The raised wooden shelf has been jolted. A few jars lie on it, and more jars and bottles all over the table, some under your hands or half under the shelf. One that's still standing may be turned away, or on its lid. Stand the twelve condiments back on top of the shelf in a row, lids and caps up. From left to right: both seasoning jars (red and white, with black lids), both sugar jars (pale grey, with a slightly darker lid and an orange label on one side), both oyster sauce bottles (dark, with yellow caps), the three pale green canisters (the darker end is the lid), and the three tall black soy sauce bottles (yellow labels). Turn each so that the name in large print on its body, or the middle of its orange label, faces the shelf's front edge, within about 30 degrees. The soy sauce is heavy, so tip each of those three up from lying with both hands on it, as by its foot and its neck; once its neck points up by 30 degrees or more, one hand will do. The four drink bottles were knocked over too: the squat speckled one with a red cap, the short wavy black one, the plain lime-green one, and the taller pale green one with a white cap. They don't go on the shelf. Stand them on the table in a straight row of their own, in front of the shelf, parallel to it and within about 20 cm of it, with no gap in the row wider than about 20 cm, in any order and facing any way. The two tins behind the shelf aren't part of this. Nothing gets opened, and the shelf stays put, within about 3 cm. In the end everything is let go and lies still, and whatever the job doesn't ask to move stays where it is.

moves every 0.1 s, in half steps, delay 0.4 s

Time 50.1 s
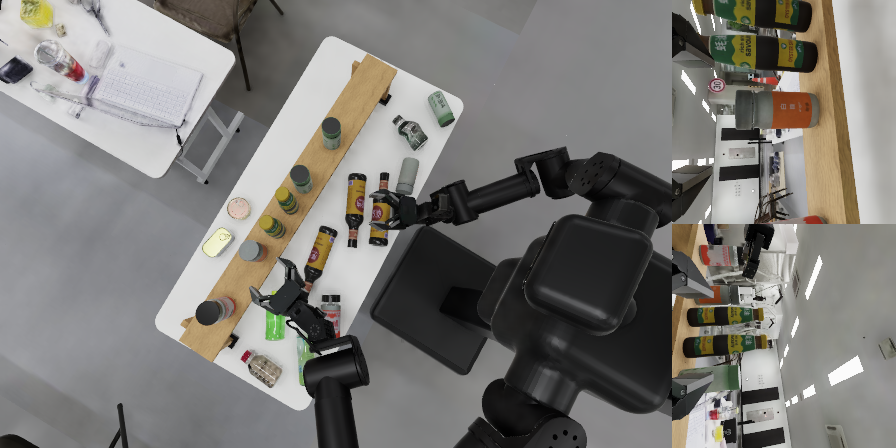C582 R520720294404472506504508600072e649715312 L450711251431535564432500427089e513647147

L460506434496506499500
L461508437494506498500
L460512439493508495500
L459516441495510496500
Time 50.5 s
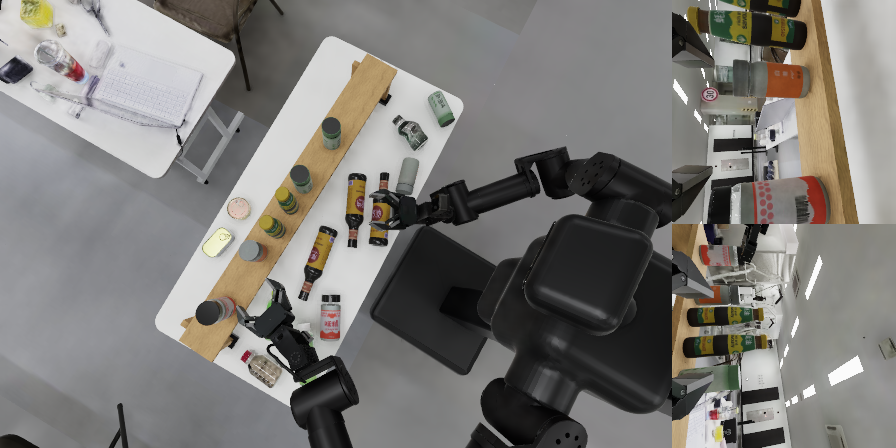C582 R520720294404472506504508600072e649715312 L443712239437539567427500432089e519647139

L460516443494508498500
L476514462494504498500
L483514474495504496500
L484516476495508496500
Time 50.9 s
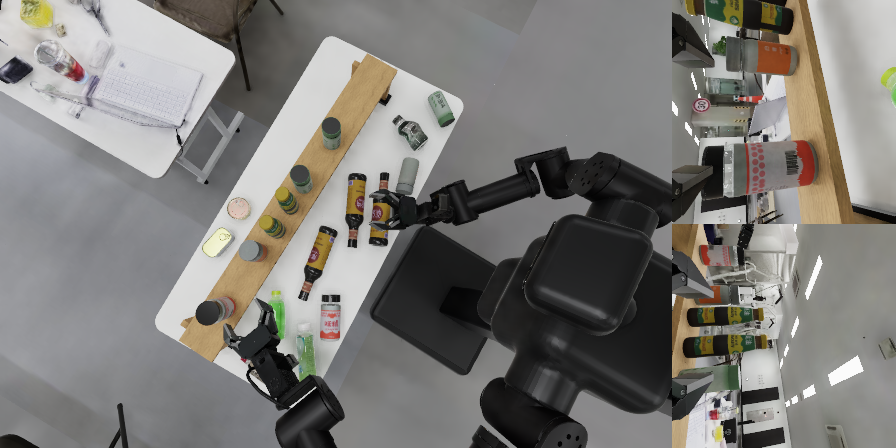C582 R520720294404472506504508600072e649715312 L436714228444543571422500438089e522648136

L481518473495506496500
L485516479e495510507
L489514485498504499500e497510503
L493514484
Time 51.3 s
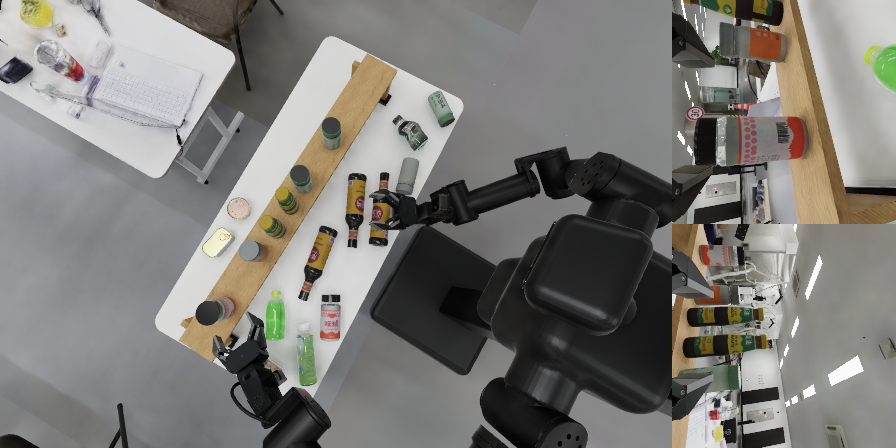C582 R520720294404472506504508600072e649715312 L431716220448546572419500442089e521648137

L491512484496502499500
L491508490497504497500
L491508490
L494508489498502499500
